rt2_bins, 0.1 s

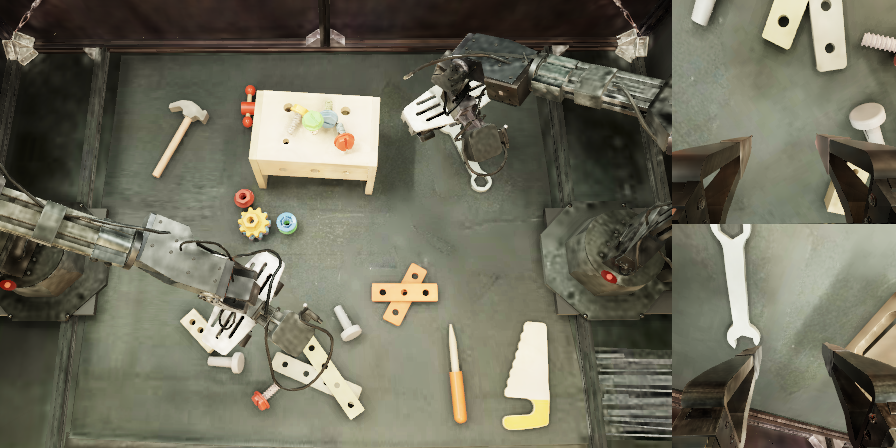R 212 -189 88, 0 1 -100, -45 89 1, 54. L -94 107 67, -5 -11 -99, -85 53 -1, 51. Camera -221 -16 932, 30 0 -95, 0 -100 0

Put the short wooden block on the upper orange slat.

0 128 128 128 128 128 128 0 126 139 127 127 128 121 16
